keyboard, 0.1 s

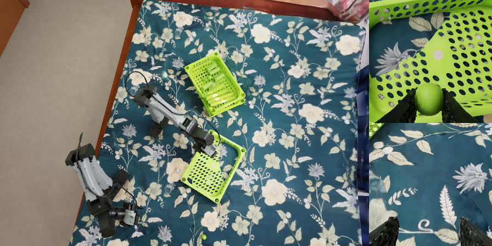R -224 1111 -150, 76 64 -12, -14 -1 -99, 55. L 131 1099 170, 46 80 -38, -67 3 -74, 24. Camera 1265, 0 96 29, 100 0 0

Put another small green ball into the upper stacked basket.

L> r3 w14 q2 x4
